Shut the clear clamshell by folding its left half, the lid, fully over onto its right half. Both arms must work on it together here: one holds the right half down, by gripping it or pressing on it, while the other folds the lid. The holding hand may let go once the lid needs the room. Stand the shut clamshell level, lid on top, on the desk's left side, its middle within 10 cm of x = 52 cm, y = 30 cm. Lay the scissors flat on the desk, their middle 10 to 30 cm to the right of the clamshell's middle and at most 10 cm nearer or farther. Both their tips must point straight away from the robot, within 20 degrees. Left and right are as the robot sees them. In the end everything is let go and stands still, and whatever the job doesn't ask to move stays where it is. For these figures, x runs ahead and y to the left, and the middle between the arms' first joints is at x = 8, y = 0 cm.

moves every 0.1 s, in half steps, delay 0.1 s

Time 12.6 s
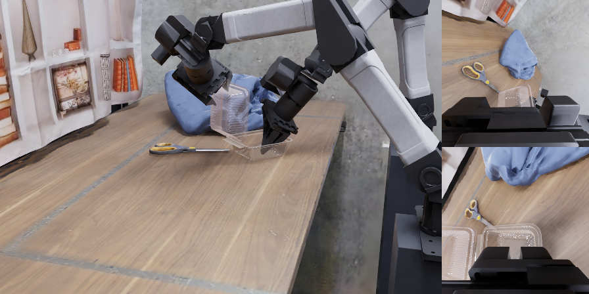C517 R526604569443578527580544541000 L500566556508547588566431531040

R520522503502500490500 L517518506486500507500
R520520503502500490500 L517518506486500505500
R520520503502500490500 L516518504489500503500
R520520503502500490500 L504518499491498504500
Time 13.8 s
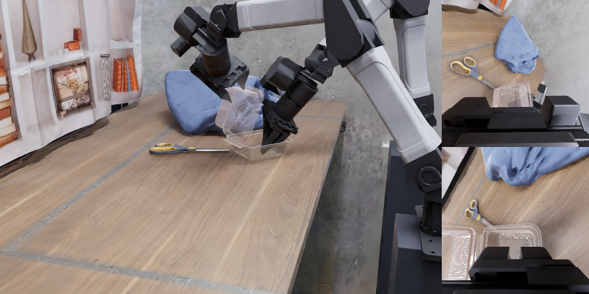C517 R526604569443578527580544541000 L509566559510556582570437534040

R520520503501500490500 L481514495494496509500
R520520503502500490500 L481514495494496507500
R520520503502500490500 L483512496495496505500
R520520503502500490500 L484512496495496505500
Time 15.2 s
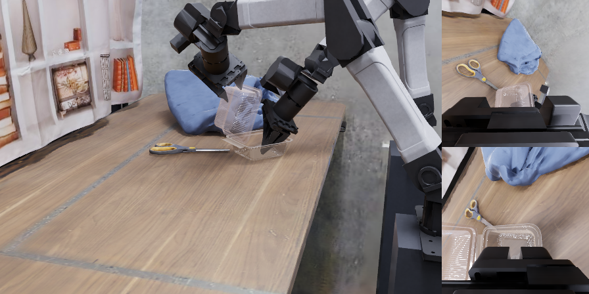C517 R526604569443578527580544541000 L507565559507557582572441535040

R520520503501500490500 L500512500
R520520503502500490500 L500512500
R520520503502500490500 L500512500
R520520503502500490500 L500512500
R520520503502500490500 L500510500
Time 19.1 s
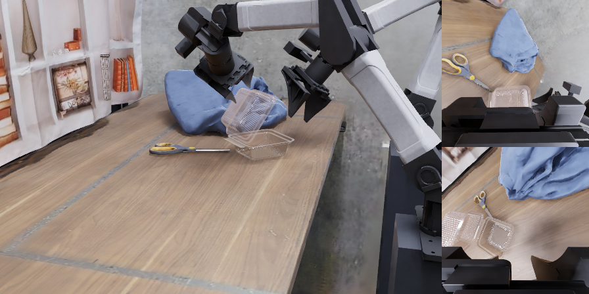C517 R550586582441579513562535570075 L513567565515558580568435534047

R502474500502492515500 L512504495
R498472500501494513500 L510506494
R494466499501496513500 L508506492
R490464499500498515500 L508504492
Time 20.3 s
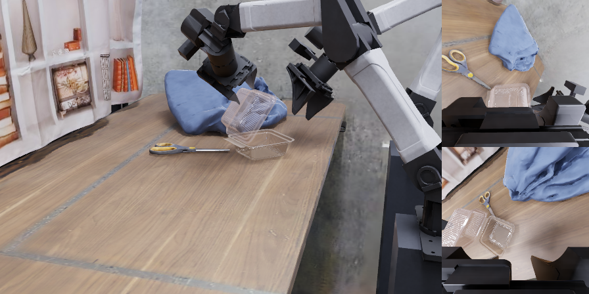C517 R551584582437577511557537573074 L514567564516558580567434535047

R494490500
R494490500
R494490500
R494490500
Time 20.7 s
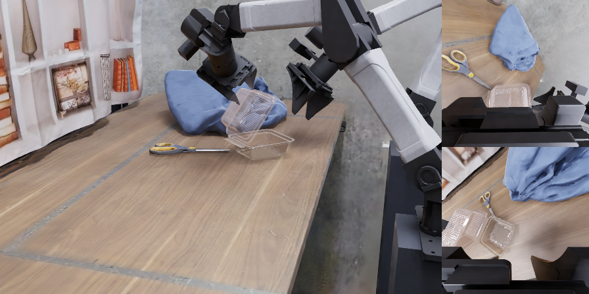C517 R551584582436576511557537573074 L514567564515558580567435535047

R494492499
R498496500
hold
hold
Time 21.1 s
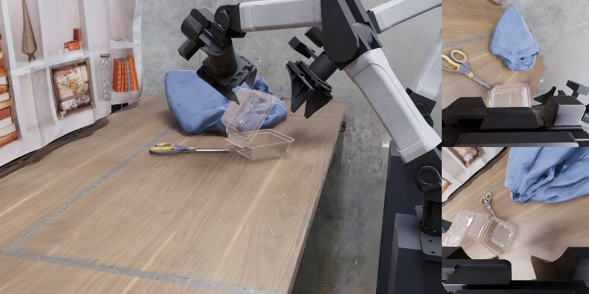C517 R550583582436576511557537573074 L514567564515559580567435535047

R523516506501490502500 L514512510495502503493
R546532514505480503500 L531524518492502506493
R570554518508472500500 L544534523490504508500
R586580511509468490500 L555544526483504512500
R585584507507464489500 L555550526477504517500
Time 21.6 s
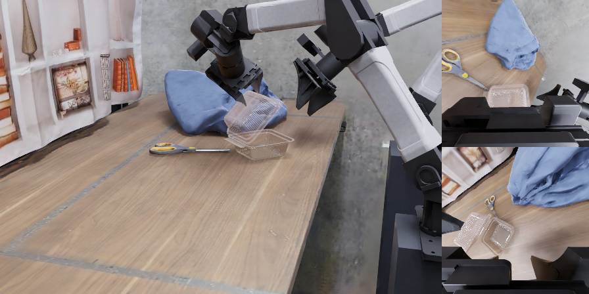C517 R555583586430571509549539578074 L519570568515561578571439535040

R560564499504472491500 L535538517482500514500
R539550491506464493500 L528542513483498516500
R524542487507458496500 L523548508483498520500
R523544489509452496500 L516554502479496526500
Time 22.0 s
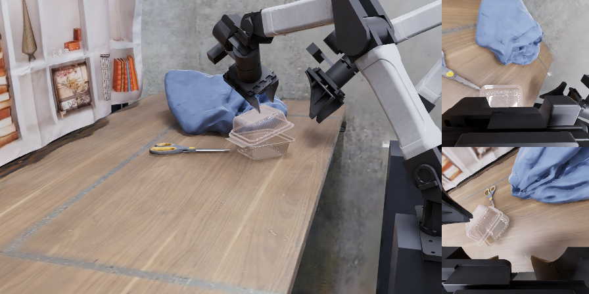C517 R561588587429570502537536586074 L528577573512568572577448537040

R524548485510448494500 L514554501481498528500
R525550484510446492500 L500534498486498521500
R525548484512446493500 L487514495491496512500
R522542487512450495500 L482486498492496506500
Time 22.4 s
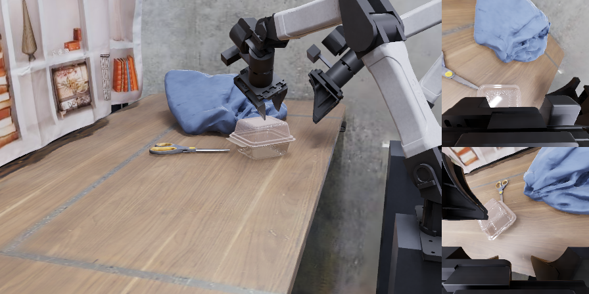C517 R561590587429569490516530594074 L531582575504574568582459540040

R521538489509454496500 L478454505493498504500
R521532491507460496500 L475432516
R509528496507460498500 L474434506502496509500
R498522501508460500500 L481456477494490507500
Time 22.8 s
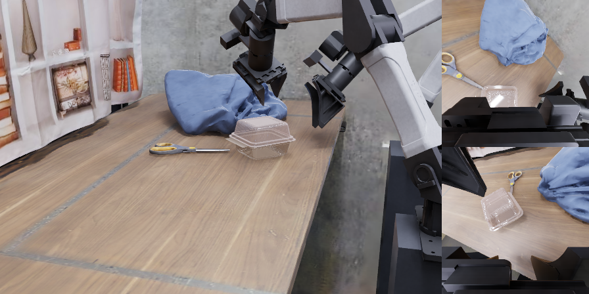C517 R563593587432570478495525597074 L529570575501575567582462542040

R490516506508464502500 L488476458489488503500
R481512510509464504500 L486462443494484509534
R474512514510464502500 L489450427499482512534
R474514514508466502500 L495458420498482510520
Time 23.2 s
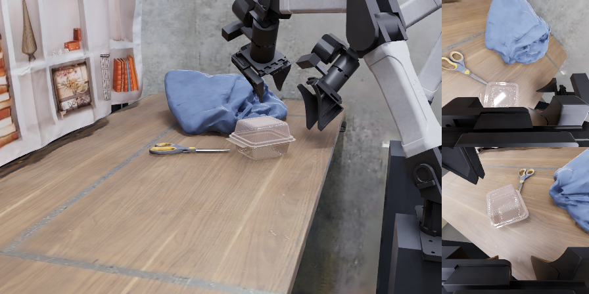C517 R560594588436570470477521595074 L530567569497578563581466547064

R473514516508466502500 L487478414496482509500
R476516515508466502500 L484502409492482506500
R473516516508466502500 L486514402491480504500
R485514511506474501500 L485514428493486504500
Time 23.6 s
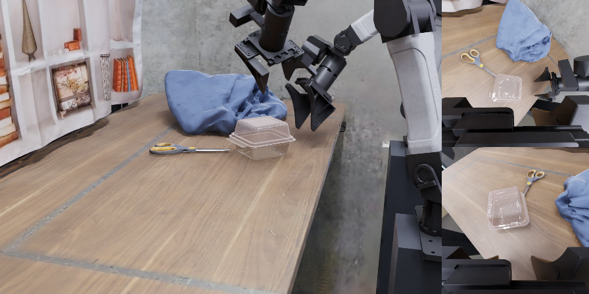C517 R555595591441571462462516591074 L531561556488578562579470553073

R483514512506474501500 L491506430493486504500
R480516514506472501500 L494504424494486507500
R473518518506470501500 L499506407492484506500
R472518520508468502500 L496502402492484508500
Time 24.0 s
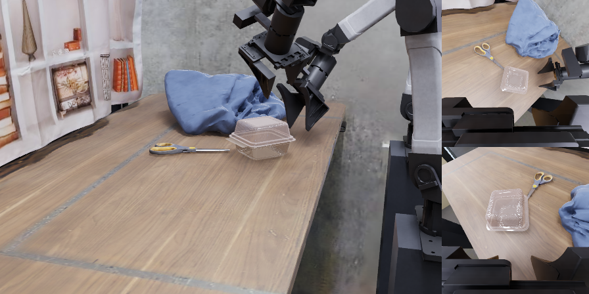C517 R551595593445572457449513585074 L532561545481579559576474560073

R472518520508466502500 L495502404492484508500
R472518520509466504500 L497508404492484508500
R472520522509466504500 L498512402490484506500
R472520520509466504500 L500512403490486506500
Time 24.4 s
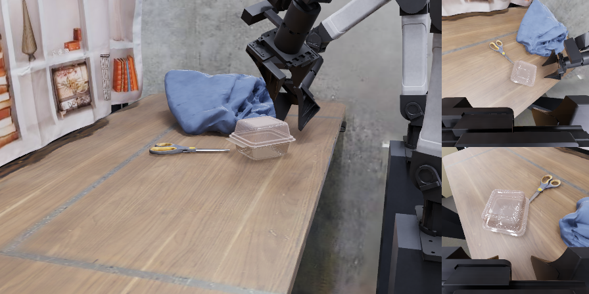C517 R545596596452573451436509576074 L534559530472578555571478566073

R472520520507468504500 L501510407490486506500
R482520514505476503500 L501514430489492503500
R486520513504478501500 L501514440489492501500
R491520510502482499500 L499518446490494499500
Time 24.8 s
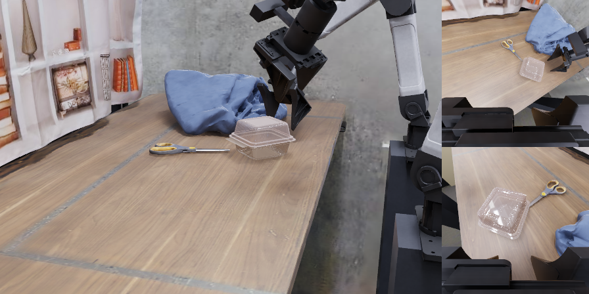C517 R540596599457574447425504566074 L534557518465578552568483571073

R489522510502484499500 L502520445490492498500
R494522509502486499500 L500516452492494498500
R499522506500488498500 L500516461492496498500
R499522506501490496500 L501518465492496498500
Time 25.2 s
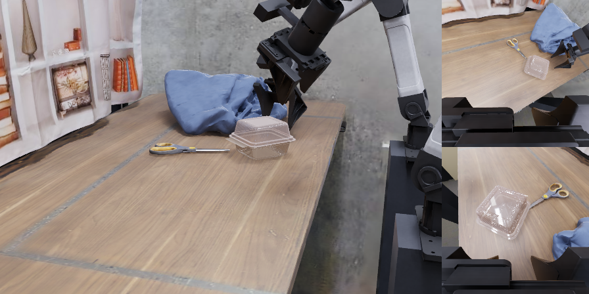C517 R538596601460574446420501560074 L535557511462578550565485574073

R501522504499492496500 L502518468493496496500
R501522504499492496500 L502518468493496496500
R503522503499492496500 L500518469493496496500
R503522503500494494500 L502518469493498496500
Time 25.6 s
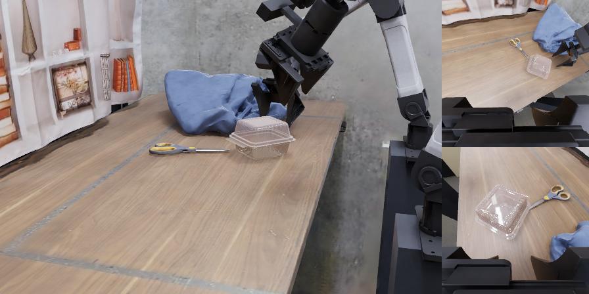C517 R536597601462574445417499556074 L535557508460578548564486575073

R503522503500496494500 L500518475493498496500
R506522501498498493500 L501518482493498494500
R508522500498498493500 L499518487495498495500
R511524499498500493500 L499518487495498495500
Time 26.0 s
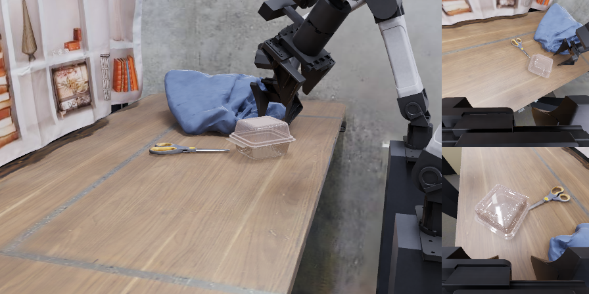C517 R535596602462574445416498554074 L535557506459578548564487576073

R511524499498500493500 L499518487495498495500
R510520501498500493500 L499518487495498495500
R508516500498500493500 L499516489495500495500
R506510500 L500512494
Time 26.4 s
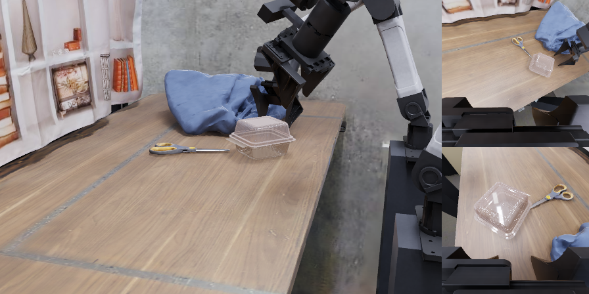C517 R536599602464575444416500554074 L535558505459578547563487577073

R502502500 L498508500
L500508502
L500506502
hold
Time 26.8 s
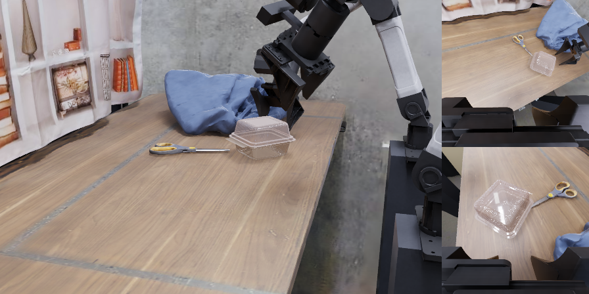C517 R537600602466575443416502554074 L535559504460579546563488577073

hold
hold
hold
hold
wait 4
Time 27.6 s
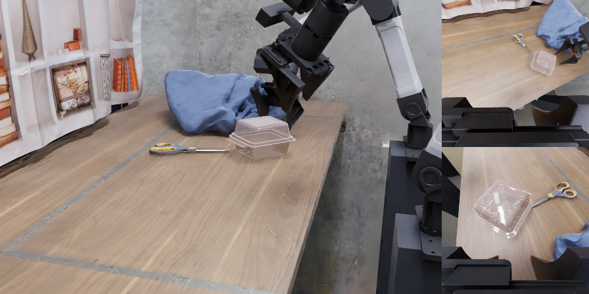C517 R536599602465575443416502554074 L535559505461580546563487576073

R498500491 L503496470499494504500
R494500482 L507496440497490505500
R491500471 L510492418496488509500
R488500456 L513488415497490512500
R488500441 L515488415497492514500
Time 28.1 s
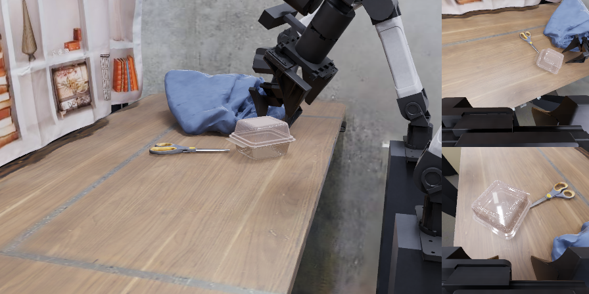C517 R535599601464575444416500554074 L536559495457581541557489581073

R492502432 L517492416495492511500
R498502425 L517494418495494511500
R502502418497504495500 L514494419495494511500
R503498416497504495500 L514494419495496511500
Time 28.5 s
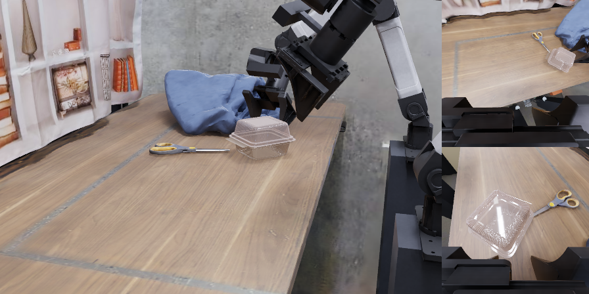C517 R530600593464575444415499553074 L538558479450580535550493587073

R502496410495504495500 L513494433495498511500
R501498405495504495500 L510496445495502511500
R502500403496504493500 L511496455496502509500
R504500402496504493500 L509498473496504507500
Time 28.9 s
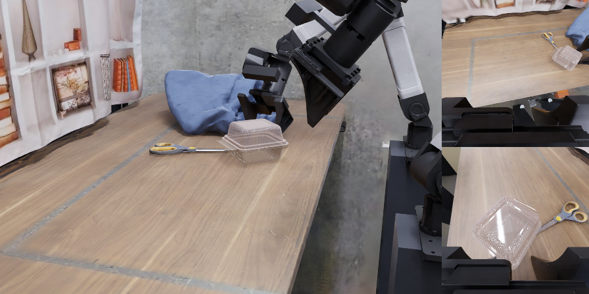C517 R526600579464574444415498552074 L540557467445578529544497590073

R503500406496506493500 L506498491496506507500
R505500406496506493500 L504500501499506506500
R507504407496506491500 L504500501
R505506408498506491500
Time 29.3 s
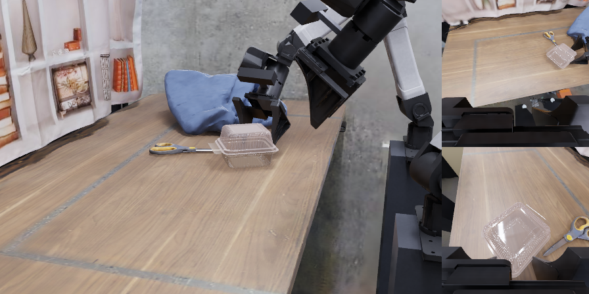C517 R522599565463574443415498552074 L540557464444578529545499589073

R500508409498506491500
R494508410498506493500
R488510410498506493500
R484508409497506495500
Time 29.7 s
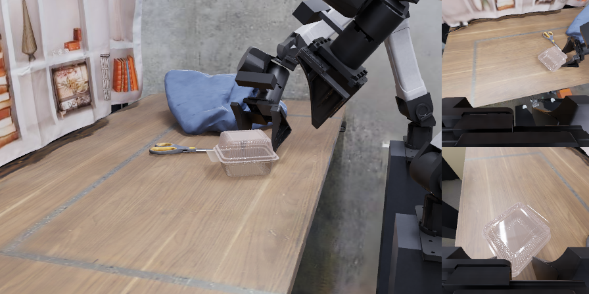C517 R521599550464574443415499552074 L541557464444577530546499589073

R480504408497504497500
R480504408497504497500
R480504408
R482506409499504496500
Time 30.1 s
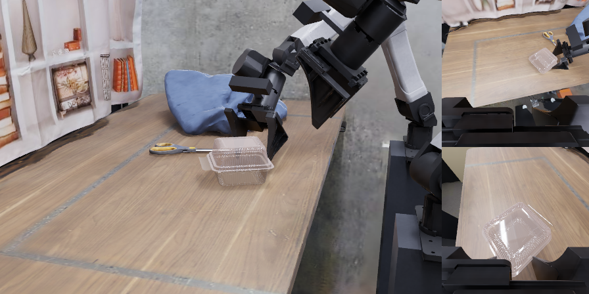C517 R517599536464573442415500552074 L541557464444577530546499589073

R482506407
R482506407
R484508409499504498500
R484510409
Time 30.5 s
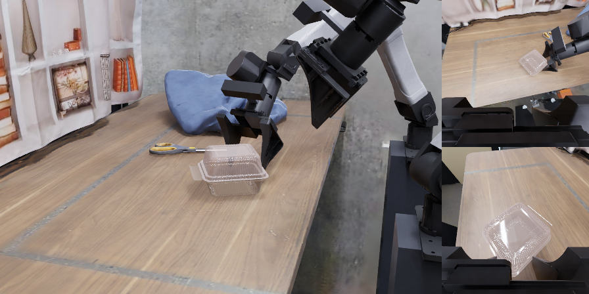C517 R513599522464573442414499552074 L541557464444577530546499589073

R486512410499504496500
R486510410
R490510415
R492510426497504497500
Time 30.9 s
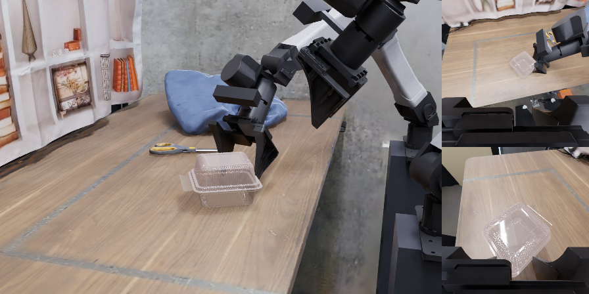C517 R508599508464573442415499552074 L541557464444577530546499589073

R495510439
R499512456
R502512461
R503512464
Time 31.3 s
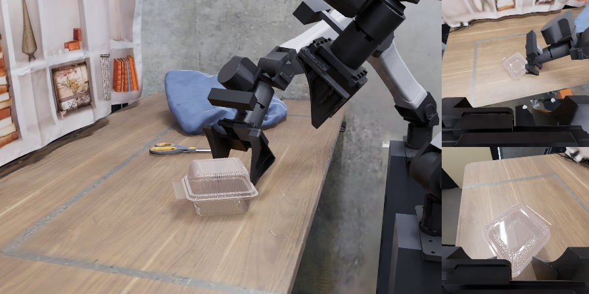C517 R506599500463572441415499553074 L541557464444577530546499589073

R505512462
R507514465
R506514467
R506514468
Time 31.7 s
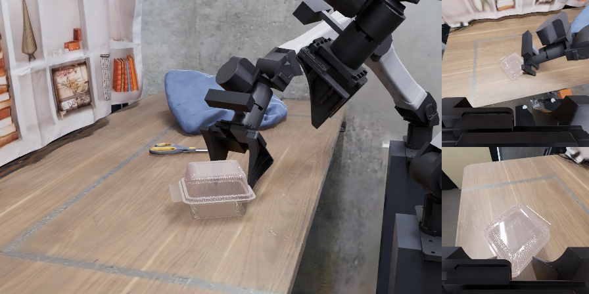C517 R505599496462572442416499554074 L541557464444577530546499589073

R506514468
R510514469
R510514476
R513514481
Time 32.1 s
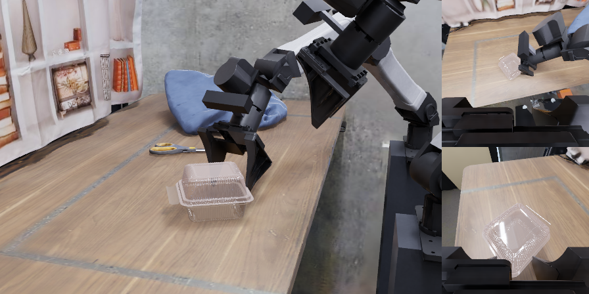C517 R504599494462572442416499554074 L541557464444577530546499589073

R512514484
R512514484
R512514484
R512514484
R512514486
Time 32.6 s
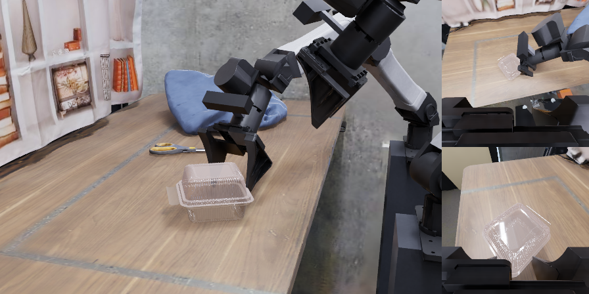C517 R504599493462572442416500554074 L541557464444577530546499589073

R508508492
R503502497
hold
hold
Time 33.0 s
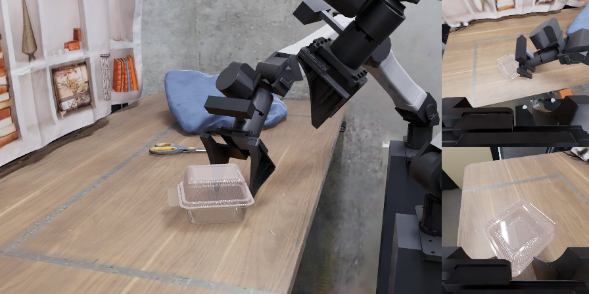C517 R506601491464573442416501553074 L541557464444577530546499589073

hold
R503496519500508502500
R510494535500518502500
R523490566500532502500
R532472586499542504500
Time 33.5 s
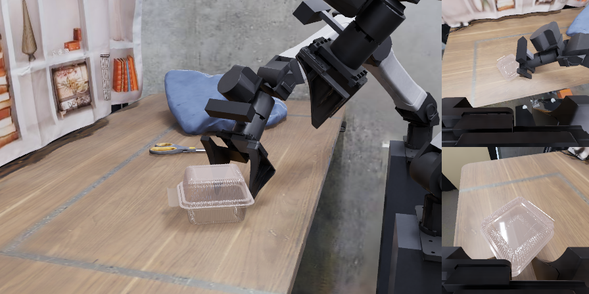C517 R506604493461573443418501557074 L541557464444577530546499589073

R518452568499534506500
R503450579498540508479
R492456589496546507479
R488466606499552506492
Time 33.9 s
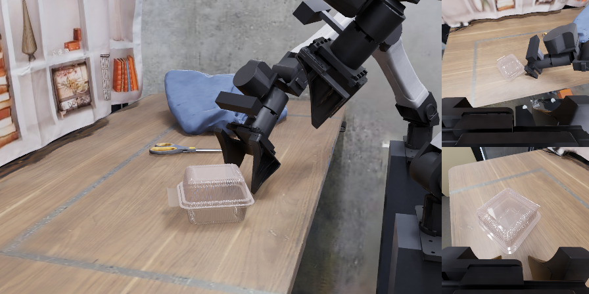C517 R509601501451571450428499570053 L541557464444577530546499589073

R474466611499554506508
R477466585499542506500
R472466580498540508500
R468464579496540507500
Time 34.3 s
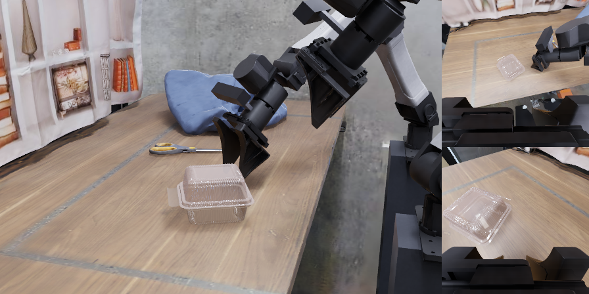C517 R505599515440571463446498584052 L541557464444577530546499589073

R474466572496534507500
R469464581498538508500
R462460585498542510500
R467458572498536510500
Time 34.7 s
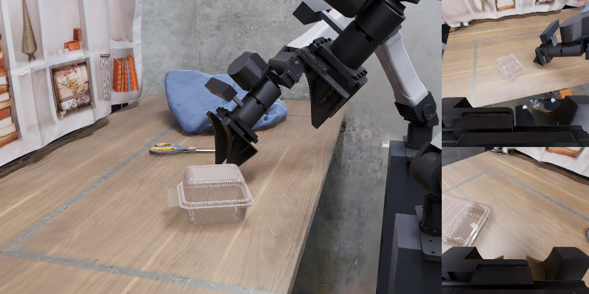C517 R500599524433570474462498593052 L541557464444577530546499589073

R462456577495538511500
R453454579495540511500
R458454568495536511500
R451458572497538514500
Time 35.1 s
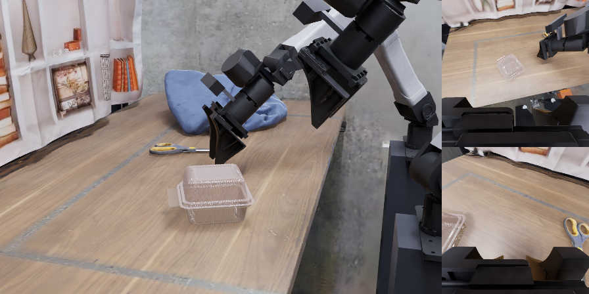C517 R495597534429569487480498598052 L541557464444577530546499589073

R454474577498540510500
R463484567499534506500
R460496577499538506500
R459504582499542504500
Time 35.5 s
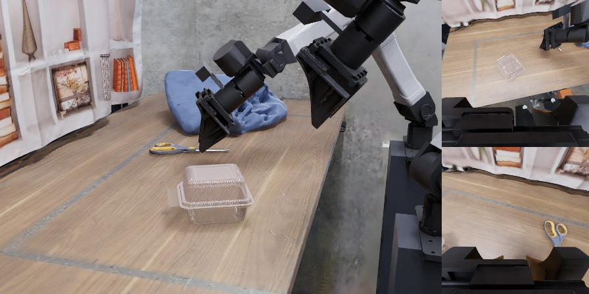C517 R488592544424565499498499600052 L541557464444577530546499589073

R466504570499536504500
R462504577499538504500
R459502580499542506500
R462500569499536506500
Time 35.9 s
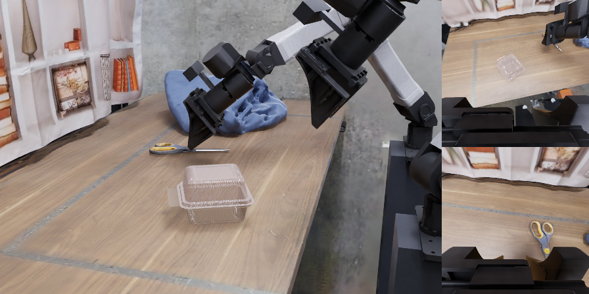C517 R482594553424564513516499599052 L541557464444577530546499589073

R464506578499538506500
R461506581499540506500
R465506572499536506500
R468506570499536506500
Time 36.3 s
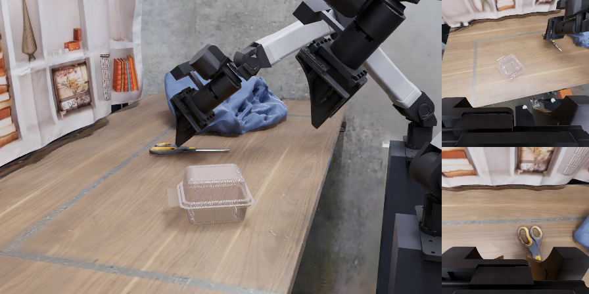C517 R475595563427563526533500594052 L541557464444577530546499589073

R471504565499532504500
R471502559499530506500
R476502554499526506500
R485500544499520504500
